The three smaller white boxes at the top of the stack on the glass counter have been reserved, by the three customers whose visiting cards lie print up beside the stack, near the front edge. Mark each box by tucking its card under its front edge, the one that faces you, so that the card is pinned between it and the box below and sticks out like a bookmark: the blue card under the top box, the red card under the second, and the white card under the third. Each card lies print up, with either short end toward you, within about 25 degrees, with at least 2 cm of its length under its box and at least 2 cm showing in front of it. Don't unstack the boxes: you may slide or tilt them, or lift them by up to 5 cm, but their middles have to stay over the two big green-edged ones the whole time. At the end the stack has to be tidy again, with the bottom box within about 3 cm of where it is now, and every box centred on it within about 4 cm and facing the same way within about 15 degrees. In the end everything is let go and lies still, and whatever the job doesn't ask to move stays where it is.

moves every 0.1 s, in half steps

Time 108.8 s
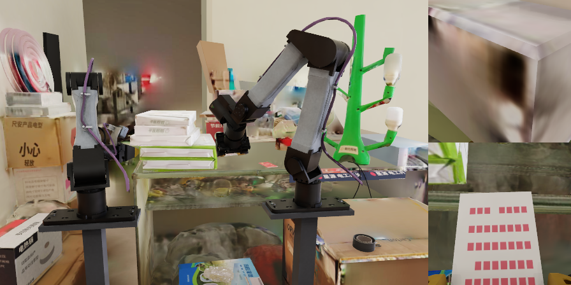C510 R511556507494561579599495511045 L423558538577509563564498423000

R403424514530526515500
R399424514530524517500
R399426512528522517500 L500490500
R398428508528522515500 L500482500
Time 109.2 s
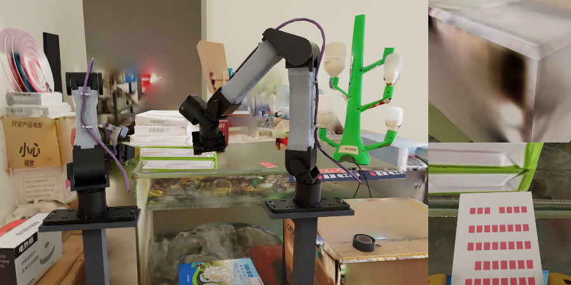C510 R491554506496560580599494509045 L423558538577510563564497423000

R396428506526520516500 L502474500
R396430504526518516500 L502466502
R396432504526518516500 L502458502
R396434504525518514500 L502448502508502503500
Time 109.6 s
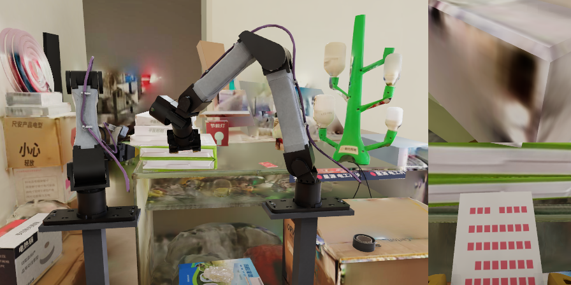C510 R471553504497559581600495507045 L422559539576512564565492425000

R394434503523516514500 L504440500510502503500
R396434500523514512500 L504430500515504505500
R395434498523514512500 L506424499517506504500
R395436496523512510500 L508420499519508504500
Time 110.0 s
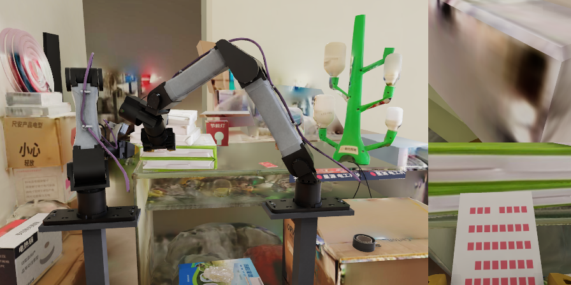C510 R451551502497558581600497506045 L422556539574513566567490426000

R413450511523512510500 L508430499519508504500
R432464525523512508500 L508438497519510504500
R466476544521512508500 L508444497517510504500
R485482554521510508500 L508446497517510504500
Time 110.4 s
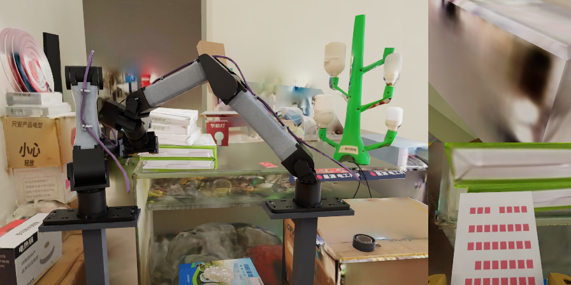C510 R440555502498559581600496505045 L422555539574514566567489427000

R496466545523510510500 L508444497519510504500
R496454541523508514500 L508442499523510506500
R491448531523508514500 L508444499523510506500
R488448525523506514500 L506456497519508504500
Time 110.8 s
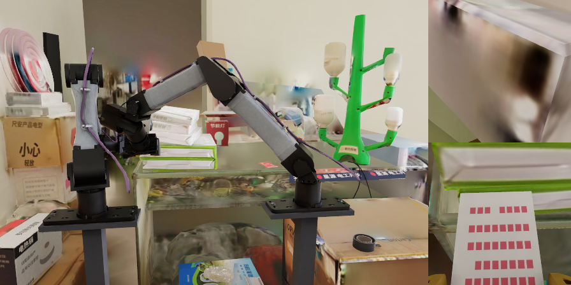C510 R441556504500559581600495504045 L423550539575512565566494425000

R490450525521506514500 L504474498514508503500
R490450525521506514500 L500490500506504501500
R492452523521506512500 L496500502
R496456520519506510500 L494504505
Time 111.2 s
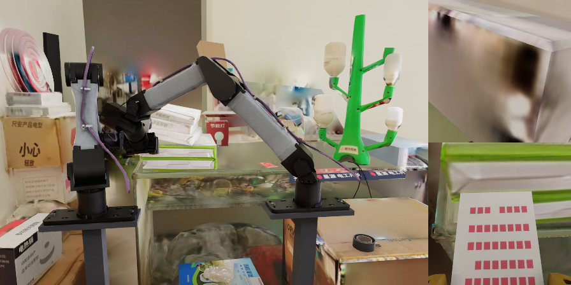C510 R440555505498556583600497504045 L424547538577509563563498422000

R500462516515506509500 L492506505
R501470510511504507500 L492506505
R503476506507504505500 L492508505
R502482502 L494508505
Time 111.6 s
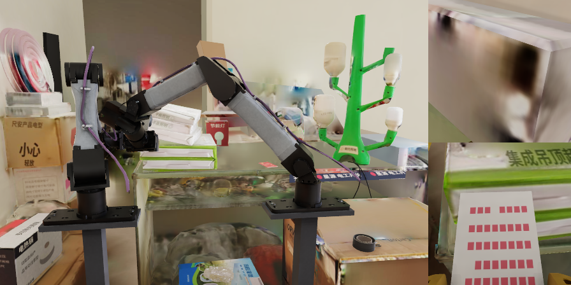C510 R440552507499550587600499502045 L424547539578509562563499422000

R502486498 L494510505
R502488498 L494510503
R502488498 L494510503
R502492498 L494510503
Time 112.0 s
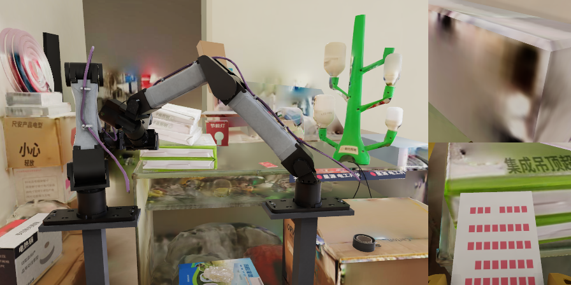C510 R440550507499549587600500501045 L424547539578509562563499422000

L494510503
R502504498 L494508503
R502508498 L496508502
R502508498 L496506502
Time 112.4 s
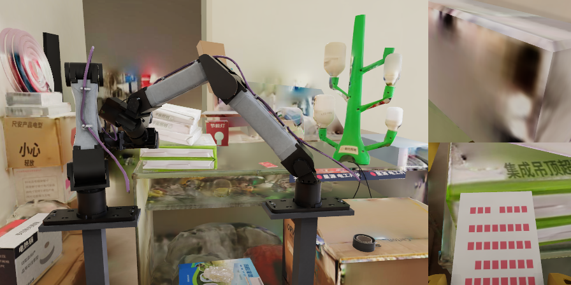C510 R440549507499549587600501501045 L424547539577510563564498423000

R502508498 L496504502
R502506498 L498504500
R500506498
R500506498
R500504498
R500504498
R500510504
R503514510
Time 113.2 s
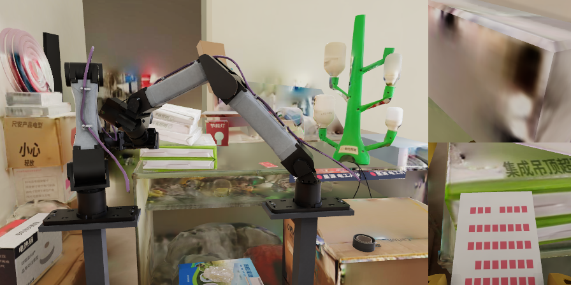C510 R440550507499549587600501501045 L423547539577510564564497423000

R502516518
R500512524
R493508527
R488510525
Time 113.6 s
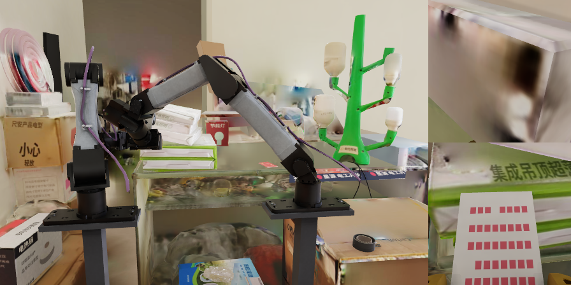C510 R442551510501550587600500499045 L423547539577510564564497423000

R486516523
R486518523
R485520528
R485522532
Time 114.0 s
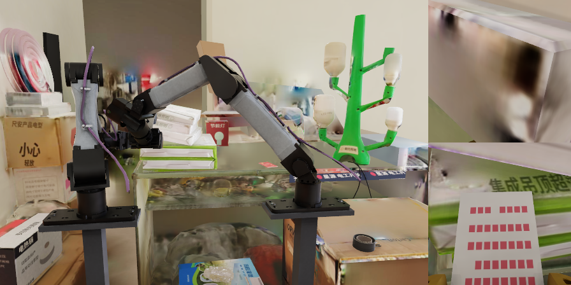C510 R442550513500549587600501499045 L423547539577510564564497423000

R484520540
R483520548
R479518550
R475520549
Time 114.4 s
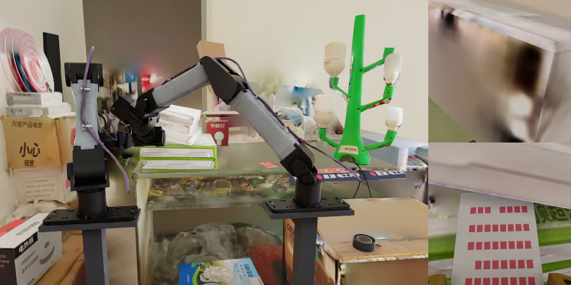C510 R443550519501550587600500498045 L423547539577510564564497423000

R473522533
R474524519
R473524509
R475524507
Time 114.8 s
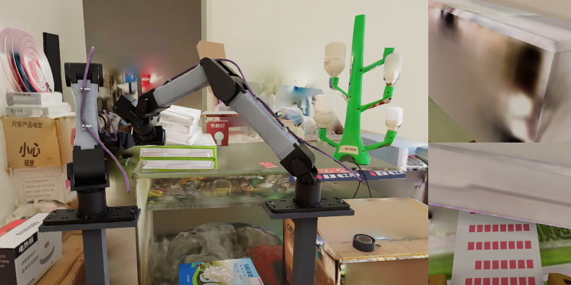C510 R443550523501550587600500499045 L423548539576510564564497423000

R475524507
R475524507
R479522506
R486512503
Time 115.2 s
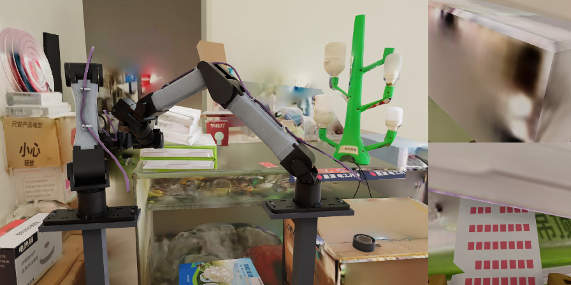C510 R441553523500550587600500500045 L423548539576510564564497423000

R492500501
hold
hold
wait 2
L500510498
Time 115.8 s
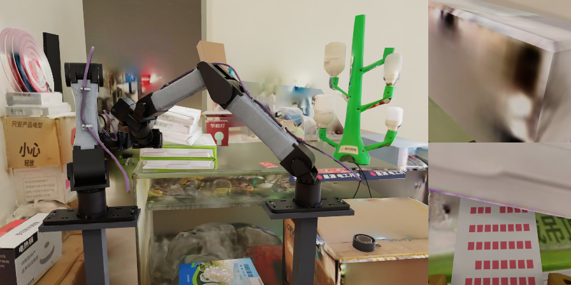C510 R440553523499550587600501501045 L423548539576510564564498423000

L500522498
L500532498
L500536496
L500534496
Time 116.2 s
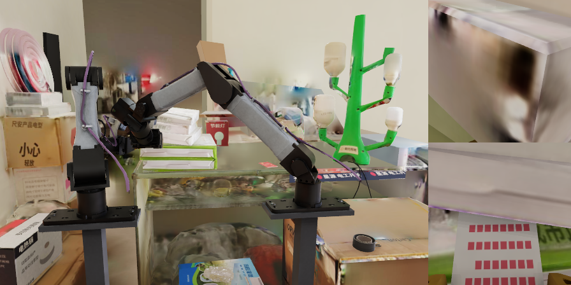C510 R440553523499550587600501501045 L423553539576510564565496424000

L502530496
L502528496
L502528496
L504516496
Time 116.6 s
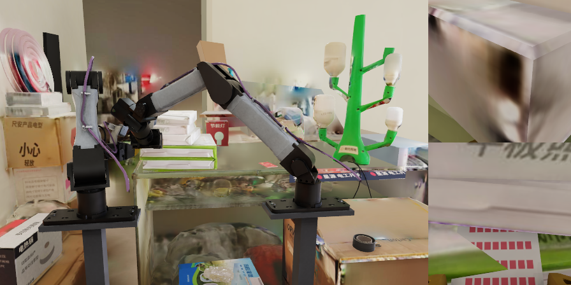C510 R440553523499550587600501501045 L422557539576510564565496424000

L504506496
R502500500500502498522 L504504496
R502500500500502498522 L504504496
R504500500500502498513 L504504496
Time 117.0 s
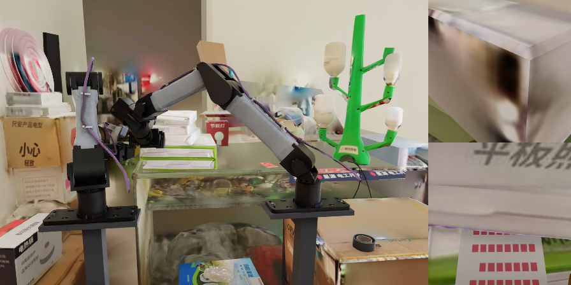C510 R439552524499550587600501501066 L422558539576510564565498424000

R506502499 L504504496
R506502499 L504504496
R504502500 L504504496
R506498463 L484504480
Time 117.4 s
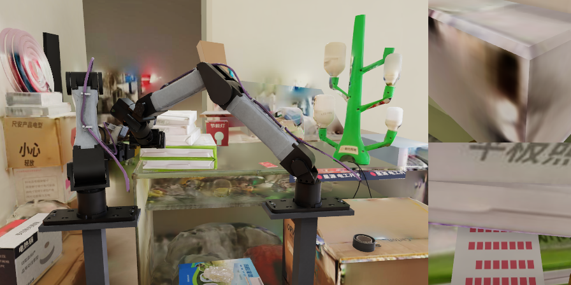C510 R440553523499551586600500501066 L422558539576510564565498424000

R507494429 L466504463
R548476435500484500509 L460492464
R585448445502468500509 L457484468
R611402485505454510513 L470476485487498495500
